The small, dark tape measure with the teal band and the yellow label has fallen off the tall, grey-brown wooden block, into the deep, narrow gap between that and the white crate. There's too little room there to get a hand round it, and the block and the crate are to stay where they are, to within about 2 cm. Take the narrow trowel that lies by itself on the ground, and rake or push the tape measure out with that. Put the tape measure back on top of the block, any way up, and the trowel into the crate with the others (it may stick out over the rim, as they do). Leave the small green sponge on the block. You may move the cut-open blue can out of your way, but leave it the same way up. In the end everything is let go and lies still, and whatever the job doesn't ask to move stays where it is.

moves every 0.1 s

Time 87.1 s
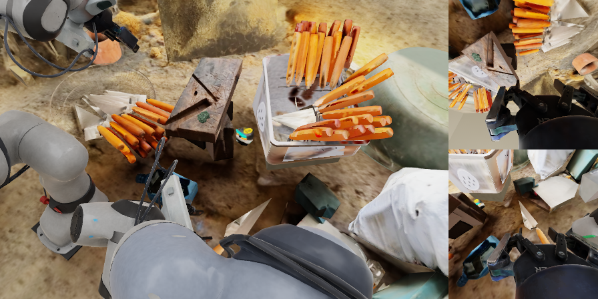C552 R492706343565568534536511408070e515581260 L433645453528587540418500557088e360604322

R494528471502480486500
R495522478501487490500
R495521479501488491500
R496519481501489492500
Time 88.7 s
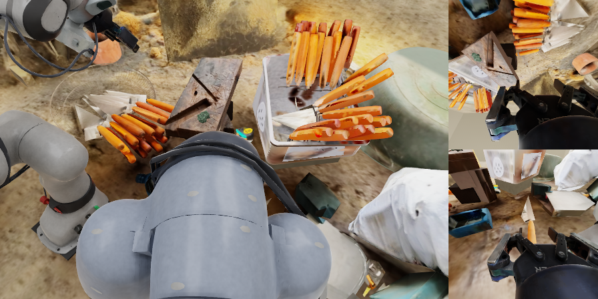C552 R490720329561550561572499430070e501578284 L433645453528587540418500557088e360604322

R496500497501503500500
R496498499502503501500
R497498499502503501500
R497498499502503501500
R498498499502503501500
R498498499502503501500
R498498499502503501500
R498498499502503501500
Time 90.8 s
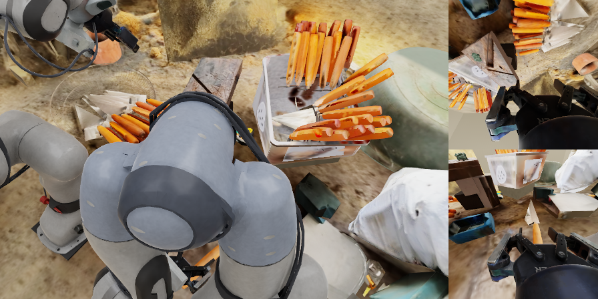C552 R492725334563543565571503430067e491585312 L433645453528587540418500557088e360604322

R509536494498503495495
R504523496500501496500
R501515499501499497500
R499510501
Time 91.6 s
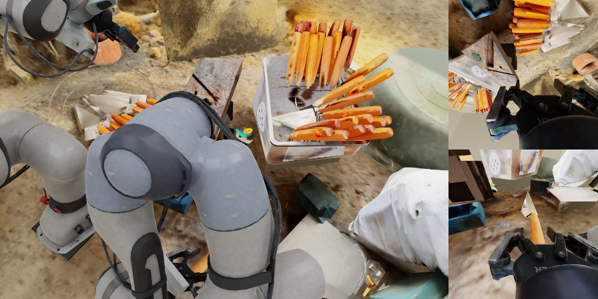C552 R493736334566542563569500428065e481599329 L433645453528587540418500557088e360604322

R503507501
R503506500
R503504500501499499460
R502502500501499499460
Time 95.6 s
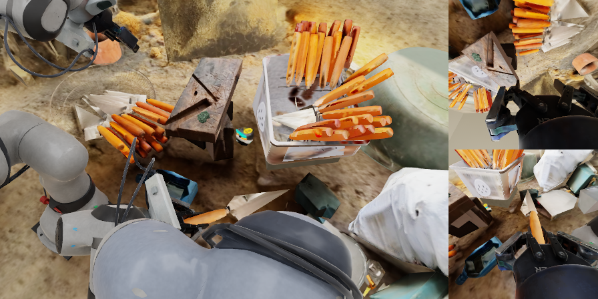C552 R490699346571561536538510408029e513581262 L433645453528587540418500557088e360604322

R490455524498521516490
R491453525498522516490
R492452525497522515490
R493451524497521515490
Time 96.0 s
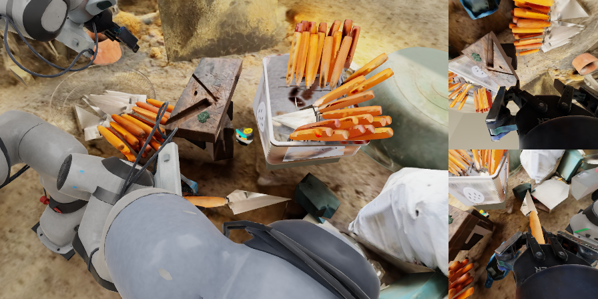C552 R489689354565573520514514402029e514581262 L433645453528587540418500557088e360604322

R493451523497521515490
R493451522497521516490
R493451522497521516490
R494452522497521516490
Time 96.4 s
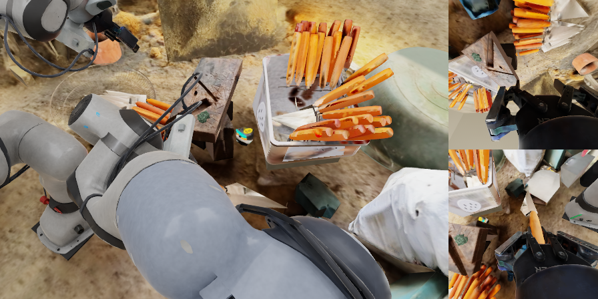C552 R488679361554584506489513401029e514580264 L433645453528587540418500557088e360604322

R495452521497521515490
R496455521498521515490
R496457520498521515490
R497461520500522514490
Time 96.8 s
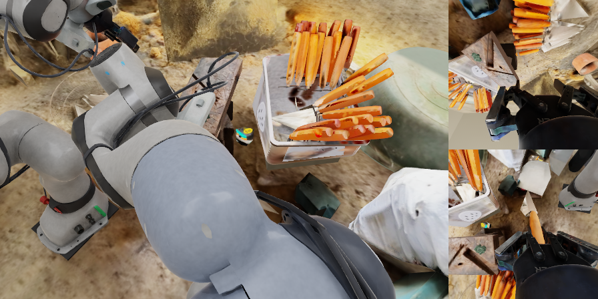C552 R489669367540592496467510406029e513580265 L433645453528587540418500557088e360604322

R498463519501524513490
R499466518502525512490
R500467517503526511490
R502470516504526510490
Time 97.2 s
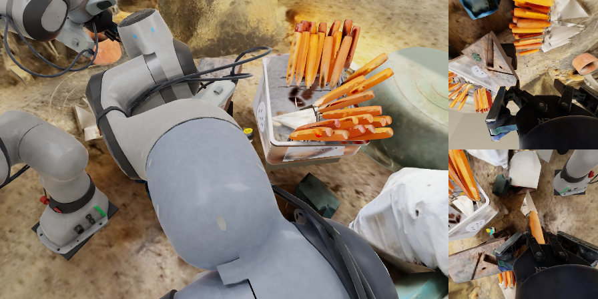C552 R490662373526596493444509418029e513579266 L433645453528587540418500557088e360604322

R504471515504526509490
R507473513506525508490
R509474512507525507490
R510475511509526507490
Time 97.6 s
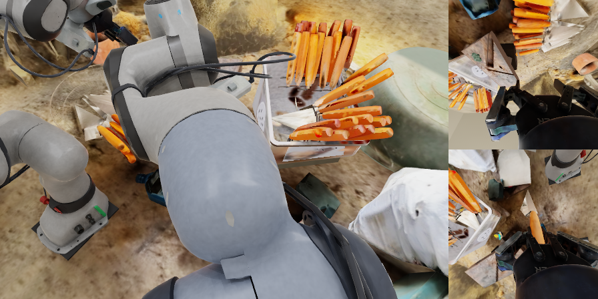C552 R494658378517598493424509436029e512579266 L433645453528587540418500557088e360604322

R511475510510526506490
R512476509511526506490
R513477508512525505490
R513478507512525505490
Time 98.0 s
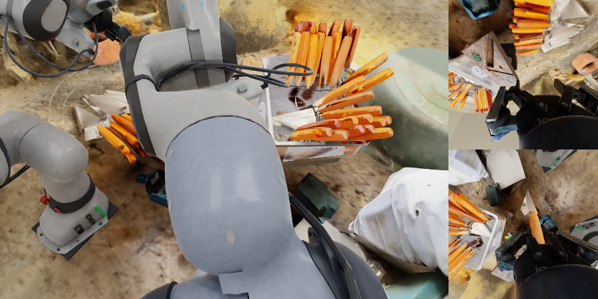C552 R499653382511599500410510458029e511580264 L433645453528587540418500557088e360604322

R514480506512526505490
R514481506512526505490
R515481506512526505490
R515481506512526505490
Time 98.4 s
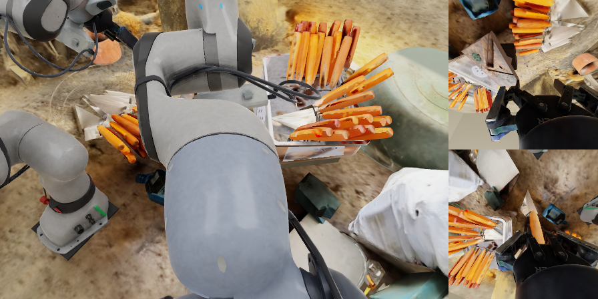C552 R504650385508599508402509485029e509582260 L433645453528587540418500557088e360604322

R515481506512526504490
R514481506511524504490
R512482505510521504490
R509484504508518503490
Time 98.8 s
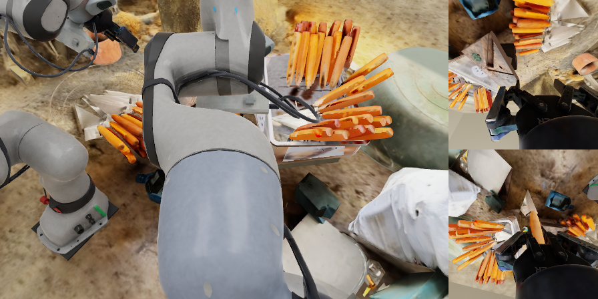C552 R509647388507598516401506509029e507584256 L433645453528587540418500557088e360604322

R504487502506512502490
R503488502505510502490
R502488502505510502490
R503487503506511502490
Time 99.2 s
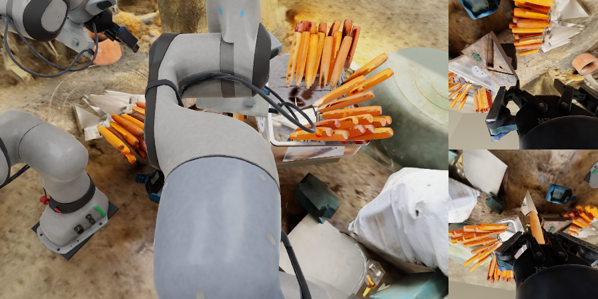C552 R512646389507598520402503520029e505584255 L433645453528587540418500557088e360604322

R504486503506512502490
R503487502506511502490
R500488500504507501490
R498490499503504500490
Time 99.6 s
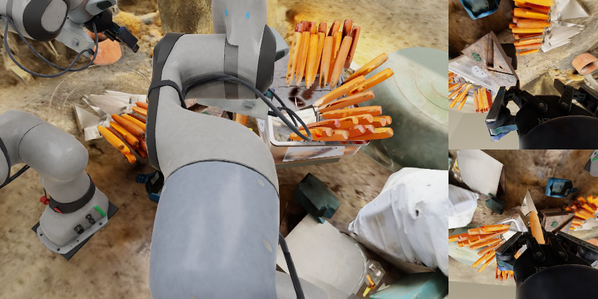C552 R514645390507597523404500528029e504585255 L433645453528587540418500557088e360604322

R496490499502502500490
R495491499
R495491499
R496491499
R496491499
R496491499
R496491499
R496491499
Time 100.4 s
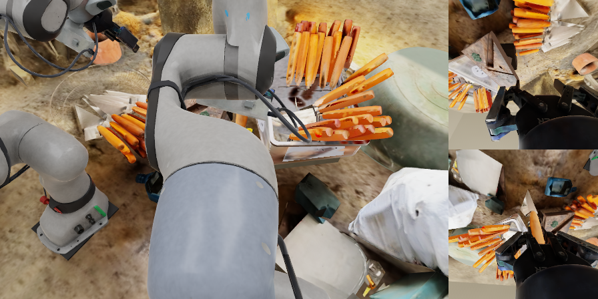C552 R514644390507597523404500529029e504585254 L433645453528587540418500557088e360604322

R496491499
R497493499
R498495499
R499497499
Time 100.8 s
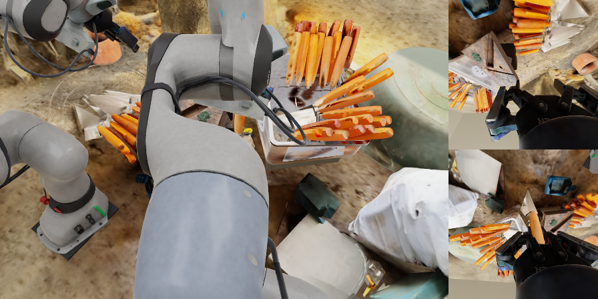C552 R513643390508596525405500530029e502586253 L433645453528587540418500557088e360604322

hold
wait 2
R504497509503506499490
R509495518508512497490
R509494533511513496490
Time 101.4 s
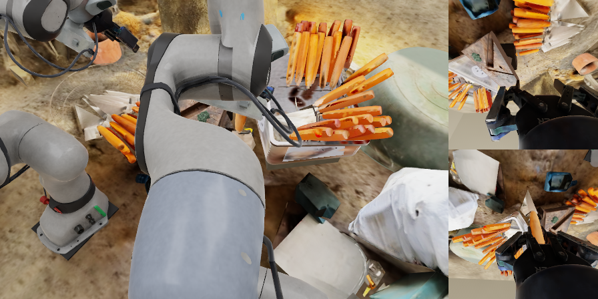C552 R514642392510595528407499536029e500586254 L433645453528587540418500557088e360604322

R509495543512511495490
R508497549511509494490
R507501540507506496490
R507503544505504496490
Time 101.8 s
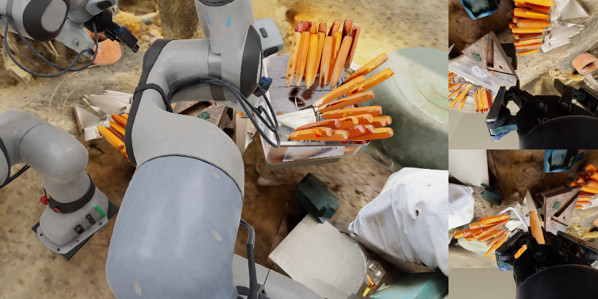C552 R515641402516591538411498545029e496586258 L433645453528587540418500557088e360604322

R507502549504503497490
R507501557505503496490
R505501548504502497490
R504503550503501498490
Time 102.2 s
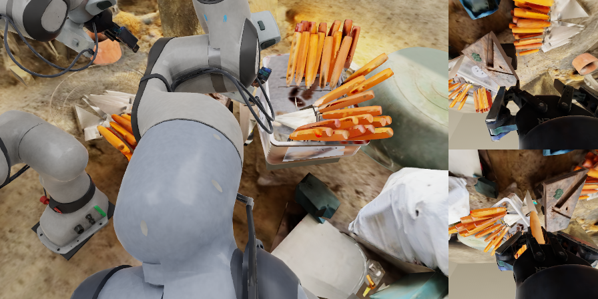C552 R517641413520589541412498548029e496583266 L433645453528587540418500557088e360604322

R504504552502501498490
R505504557503501498490
R503504547
R503506550
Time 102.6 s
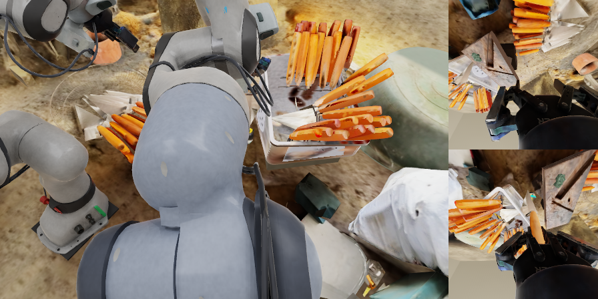C552 R518642424522587543413498550029e499580277 L433645453528587540418500557088e360604322

R503507552
R503507558
R501507549
R500508551
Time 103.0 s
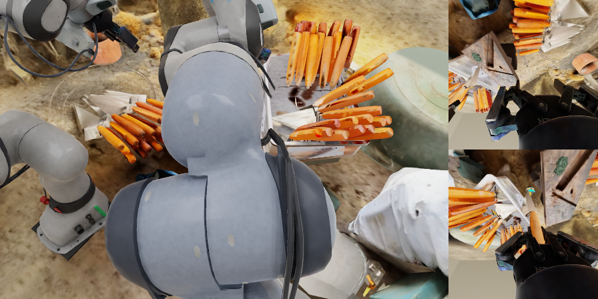C552 R519644435523587543413498550029e504578288 L433645453528587540418500557088e360604322

R501509554
R501509556
R499508549
R499509546
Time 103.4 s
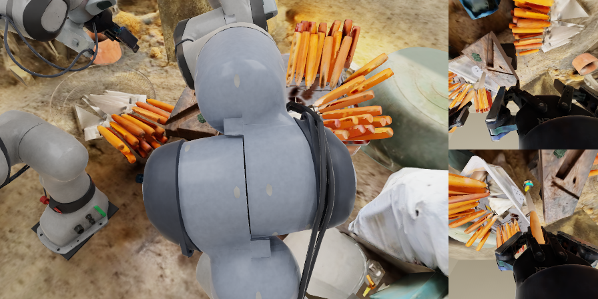C552 R520646446523587543413499550029e511577299 L433645453528587540418500557088e360604322

R499508541
R499507537
R498507532
R497506528
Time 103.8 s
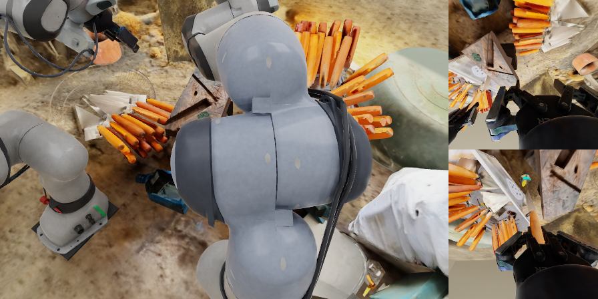C552 R521647454522587544413497550029e517578307 L433645453528587540418500557088e360604322

R497506524
R496506522
R496506521
R495507520
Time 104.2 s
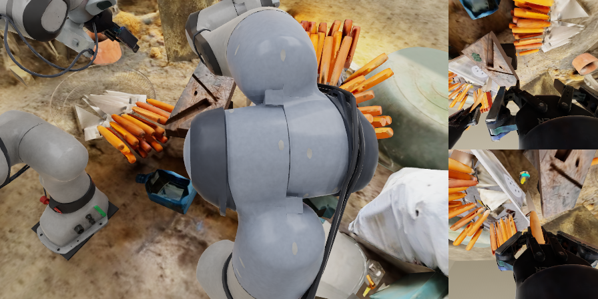C552 R522647457522587544413497550029e520579311 L433645453528587540418500557088e360604322

R495508520
R494508517
R493507515
R493507512
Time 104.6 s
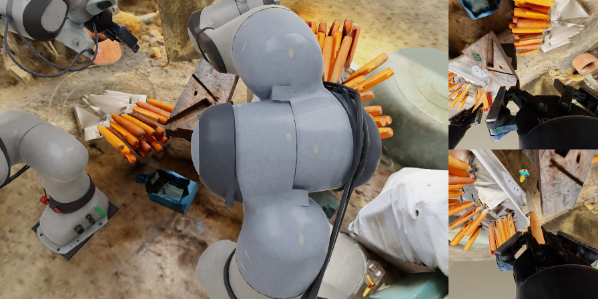C552 R522647460522587544413497550029e521580313 L433645453528587540418500557088e360604322

R493506511
R493506510
R493506509
R493506509
R493506509
R493506509
R493506509
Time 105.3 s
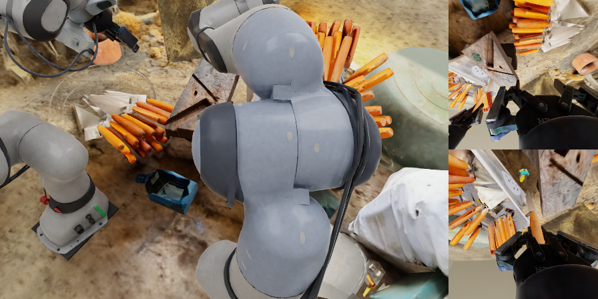C552 R522647460522587544413497550029e522580314 L433645453528587540418500557088e360604322

R494506509
R497505507
R500503505
R502501503
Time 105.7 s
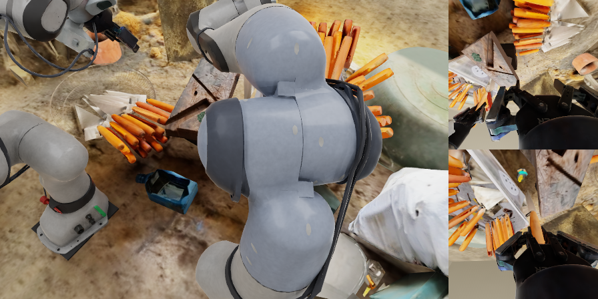C552 R520649462522587544413497549029e523581316 L433645453528587540418500557088e360604322

R502499501
hold
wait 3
R500513501
R500526502498500499490
